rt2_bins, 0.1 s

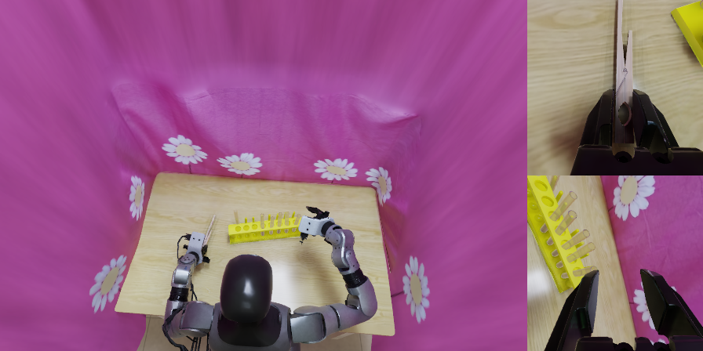R 348 -151 250, 66 53 -53, 71 -23 66, 39. L 291 223 19, 69 -14 -71, -19 -98 1, 15. Camera -97 -26 1172, 54 3 -84, 7 -100 1

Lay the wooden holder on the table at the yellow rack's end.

0 128 128 128 128 128 128 131 128 128 128 128 128 128 255
